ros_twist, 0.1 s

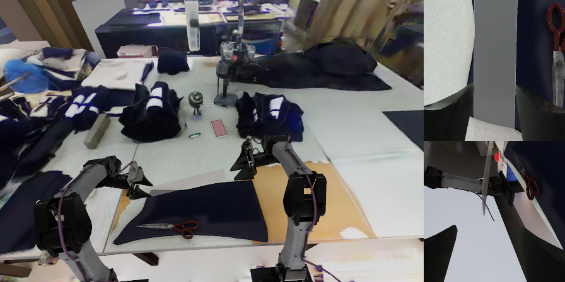R 348 -164 220, 0 96 -28, 1 -28 -96, 75. L 348 212 129, 1 -89 -46, -100 0 -1, 49. Camera -48 -41 853, 68 -5 -73, -8 -100 -1

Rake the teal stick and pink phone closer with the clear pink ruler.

right_twist: {linear: {x: 0.015, y: 0.084, z: -0.011}, angular: {x: -0.05, y: -0.10, z: 0.00}}
right_gripper: {position: 0.066}
left_twist: {linear: {x: 0.006, y: -0.073, z: 0.015}, angular: {x: 0.00, y: 0.00, z: 0.00}}
left_gripper: {position: 0.007}
